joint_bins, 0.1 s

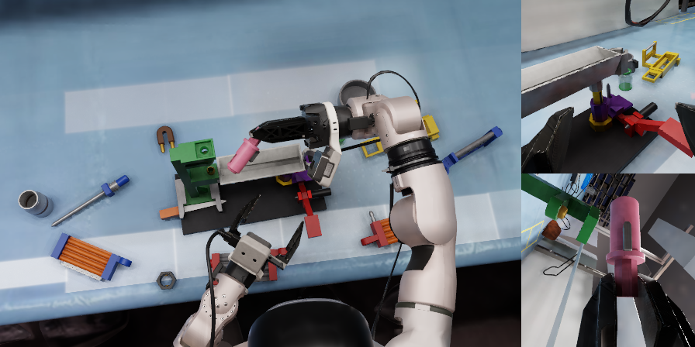R joints -88 -34 51 62 -96 -65 -78, 338 15 279, -8 100 5, -48 -8 87, 15. L joints 6 23 -34 -35 -10 17 2, 252 -8 113, 79 -60 -16, -60 -80 0, 80. Camera 86 37 952, 28 -3 -96, -10 -100 0

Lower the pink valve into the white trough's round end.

125 129 136 133 118 139 118 0 128 128 128 127 128 128 128 245
